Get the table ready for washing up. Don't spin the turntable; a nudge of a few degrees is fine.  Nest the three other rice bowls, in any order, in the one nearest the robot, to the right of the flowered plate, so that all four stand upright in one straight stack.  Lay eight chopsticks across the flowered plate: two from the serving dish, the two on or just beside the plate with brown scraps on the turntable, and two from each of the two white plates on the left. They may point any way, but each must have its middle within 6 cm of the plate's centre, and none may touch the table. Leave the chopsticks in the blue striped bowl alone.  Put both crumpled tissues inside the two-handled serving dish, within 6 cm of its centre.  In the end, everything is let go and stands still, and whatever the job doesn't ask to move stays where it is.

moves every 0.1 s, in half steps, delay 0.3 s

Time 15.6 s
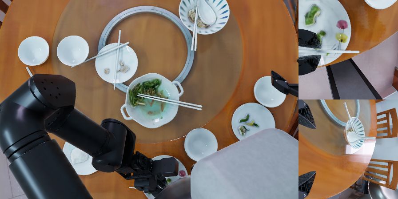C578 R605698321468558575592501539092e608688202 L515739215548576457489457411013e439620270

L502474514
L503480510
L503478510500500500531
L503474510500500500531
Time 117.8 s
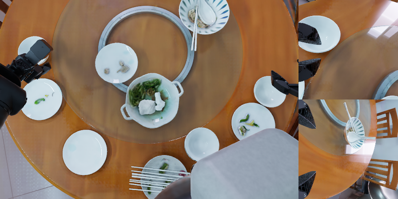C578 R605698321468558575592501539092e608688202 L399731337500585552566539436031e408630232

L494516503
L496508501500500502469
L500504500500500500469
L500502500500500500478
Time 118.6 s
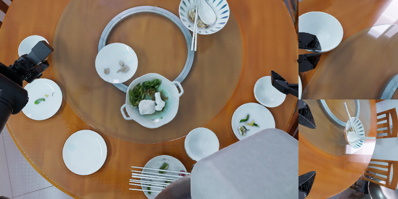C578 R605698321468558575592501539092e608688202 L398736339500585552566539436005e410633235

L500478500
L500468500
L497464504
L499464504
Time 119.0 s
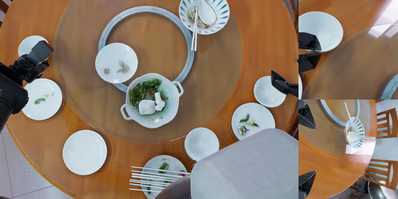C578 R605698321468558575592501539092e608688202 L398736338500586552566539436005e410632234

L499462506
L501462504
L499468506
L499480506
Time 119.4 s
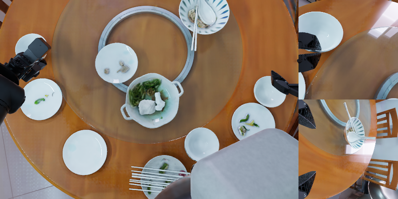C578 R605698321468558575592501539092e608688202 L398730338500586551566538436005e408630232

L499490504
L500494502
L500494502
L500494502
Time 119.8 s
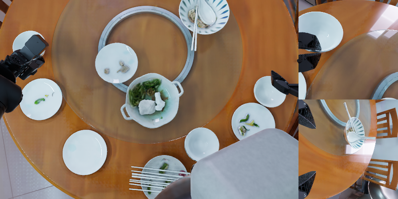C578 R605698321468558575592501539092e608688202 L398726338500586552566539436005e408628231

L499494504
L499494504
L497494504
L497496504
L499496504
L499494504
L499494504
L499496504
L519494511502506500497e502500502
L575490529504522499497e504500513
L661484549507546493497e510502528
L743478552510570489497e519504541
L801470528510588489497e523504552
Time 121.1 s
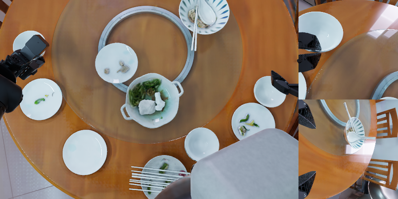C578 R605698321468558575592501539092e608688202 L400726339502585552564539434005e408628232

L840464481510604489497e530504559
L713474475507566493497e519502537
L713474437505570493497e523502540
L760468375506600497497e533500551
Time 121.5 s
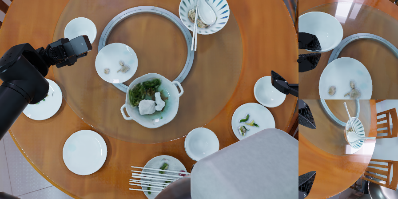C578 R605698321468558575592501539092e608688202 L450721345534581547525541412005e412629239

L715470395505576495497e528500542
L674474367505576497497e529498538
L670476308508602501497e538498548
L641474344505576497497e531498539
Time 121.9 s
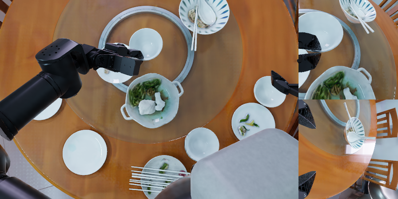C578 R605698321468558575592501539092e608688202 L498716329559578522474544414005e417629249

L590484349506568501497e530496532
L566490313511588506497e535496537
L563484279510602503497e546496545
L520492327510584503497e539496536
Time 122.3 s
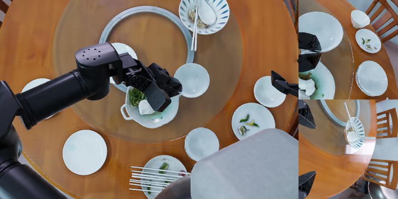C578 R605698321468558575592501539092e608688202 L526712298562578491433547443005e424629257

L498496381508562503497e529496526
L496498431506536503497e518498515
L500498474502514500497e507498507
L501498492
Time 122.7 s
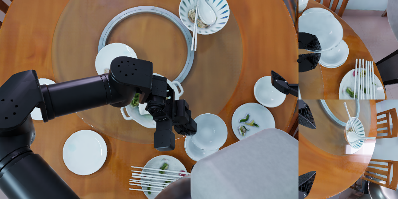C578 R605698321468558575592501539092e608688202 L534711262544582463411546496005e430629263

hold
hold
hold
hold
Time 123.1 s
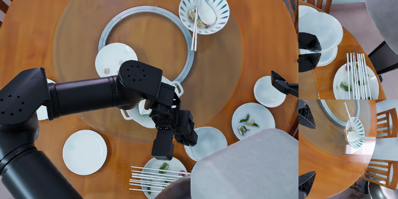C578 R605698321468558575592501539092e608688202 L533711256539583459411545506005e432629265

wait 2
L500510500
L500522502
L500530500
L500532500
L500532500
L500530500
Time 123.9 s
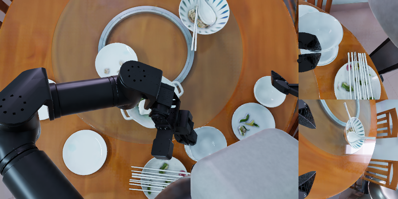C578 R605698321468558575592501539092e608688202 L533713256540583460411546507005e433630265

L500524498
L500526498
L500528500
L500524498
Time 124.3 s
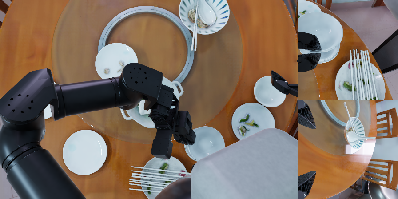C578 R605698321468558575592501539092e608688202 L533719257540583460411546507005e434633266

L500522498
L500522498
L500516498500500500517
L501506496500500500517
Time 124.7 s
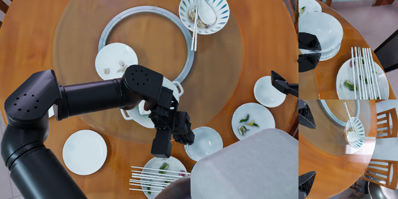C578 R605698321468558575592501539092e608688202 L533724257540583460411546507005e435635266

L500502498500500500514
L500502500500500502505
hold
hold
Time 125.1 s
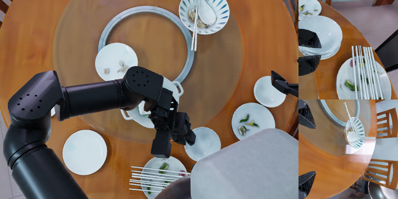C578 R605698321468558575592501539092e608688202 L533726257540582460411546507017e436636266

hold
hold
L496490501
L492478501
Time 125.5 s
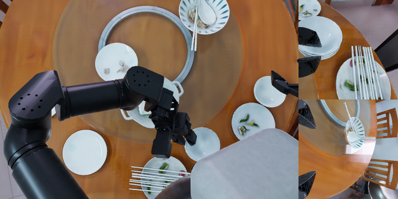C578 R605698321468558575592501539092e608688202 L533726257539582459411546507019e436636266

L492470501
L492470501
L496470499500500498540
L498468500500500498540
L500468500500500500540
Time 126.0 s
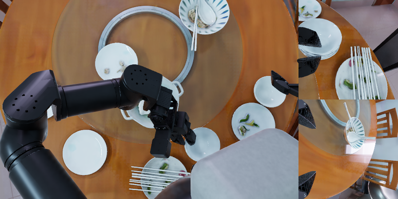C578 R605698321468558575592501539092e608688202 L532722257539583459411545506019e435634265

L500468500502500500528
L500478500502502500517
L498488500500502500508
hold
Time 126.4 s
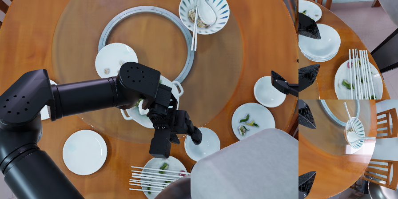C578 R605698321468558575592501539092e608688202 L532717257539582460411545506062e433631265

hold
hold
hold
hold
